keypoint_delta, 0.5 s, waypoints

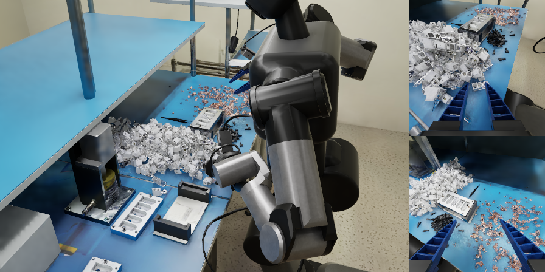R 122 621 1353, -80 59 -10, -11 2 99, 102. L 48 728 961, -15 58 80, 98 0 18, 37. Camera 755, 0 54 84, 100 0 0

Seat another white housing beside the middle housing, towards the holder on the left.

L500501500486500497516499503
